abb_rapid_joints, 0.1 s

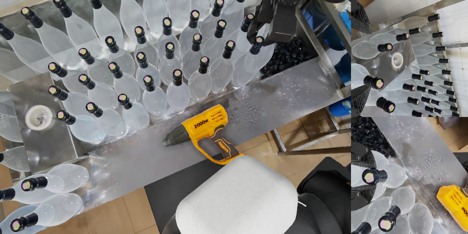R joints 45 -128 -45 -83 -26 -38 88, 449 -319 207, -10 1 -99, 54 84 -5, 30. L joints 45 55 99 -117 24 65 -94, 272 554 325, 72 -39 -58, -48 -88 0, 92. Camera 201 48 845, 18 -7 -98, -35 -93 0
T_ROB_R: MoveAbsJ [44.6,-128.5,-44.6,-82.9,-26.3,-37.6,87.8], vmax, fine, tool0;
T_ROB_R: g_MoveTo 30.4;
T_ROB_L: MoveAbsJ [44.6,55.1,99.3,-116.8,24.3,65.4,-93.6], vmax, fine, tool0;
T_ROB_L: g_MoveTo 92.4;

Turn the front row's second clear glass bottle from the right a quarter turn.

T_ROB_R: MoveAbsJ [44.9,-128.9,-44.6,-81.8,-26.3,-39.3,87.9], vmax, fine, tool0;
T_ROB_R: g_MoveTo 59.9;
